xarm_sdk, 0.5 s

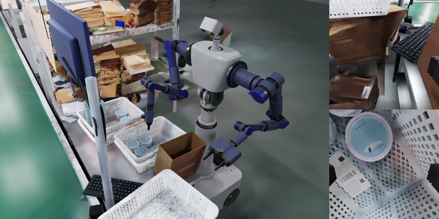R 443 -100 179, 11 0 -99, -53 -85 -6, 82. L 374 421 227, 94 -2 -35, -2 -100 0, 82. Camera 1080 1033 1188, -46 -68 -56, -83 56 0
right.set_servo_cartesian([442.8, -100.5, 178.9, -176.5, -5.6, -32.2])
right.set_gripper_position(850)
left.set_servo_cartesian([374.4, 420.9, 227.2, 179.5, -69.5, -0.4])
left.set_gripper_position(849)

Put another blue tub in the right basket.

right.set_servo_cartesian([436.6, -58.6, 136.3, -176.0, -6.1, -35.8])
left.set_servo_cartesian([374.3, 419.0, 228.8, 179.2, -69.7, -0.1])
